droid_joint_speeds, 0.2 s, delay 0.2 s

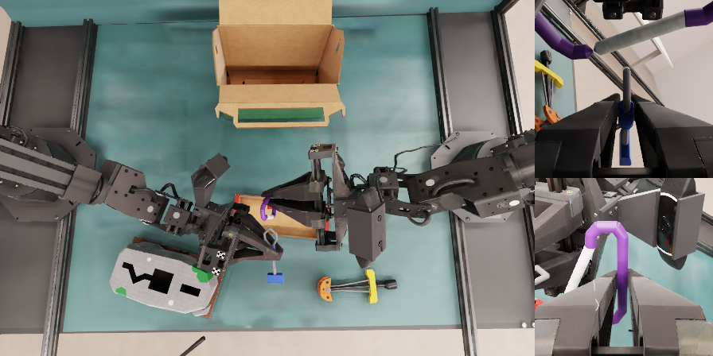R joints 17 -5 42 39 -27 -60, -77 -8 214, 1 96 -27, 87 13 47, 5. L joints -18 14 43 2 -57 -58, -155 -9 168, -32 -95 1, -51 18 84, 7. Camera -137 12 681, 19 -2 -98, 0 -100 2

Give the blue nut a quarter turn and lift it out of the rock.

[0.00, 0.00, 0.01, -0.01, -0.01, 0.02, 1.00, -0.03, -0.17, -0.01, -0.06, 0.00, 0.01, 1.00]
